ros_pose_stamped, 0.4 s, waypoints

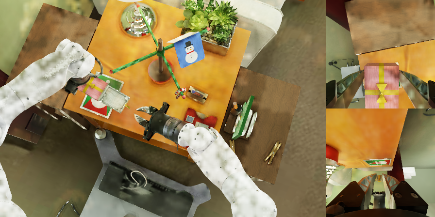R 431 130 103, 11 86 -50, -99 13 0, 23. L 461 364 108, 2 19 -98, 99 -12 0, 72. Camera 224 -60 1336, 20 9 -98, 39 -92 0
right_pose: {position: {x: 0.4315, y: 0.1296, z: 0.1034}, orientation: {x: -0.572, y: 0.652, z: 0.330, w: 0.374}}
right_gripper: {position: 0.0228}
left_pose: {position: {x: 0.4609, y: 0.3641, z: 0.1077}, orientation: {x: -0.746, y: -0.660, z: -0.070, w: 0.065}}
left_gripper: {position: 0.0721}

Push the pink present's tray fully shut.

right_pose: {position: {x: 0.4381, y: 0.1673, z: 0.1042}, orientation: {x: -0.576, y: 0.647, z: 0.332, w: 0.373}}
right_gripper: {position: 0.0220}
left_pose: {position: {x: 0.4607, y: 0.3648, z: 0.1076}, orientation: {x: -0.745, y: -0.660, z: -0.071, w: 0.065}}
left_gripper: {position: 0.0308}
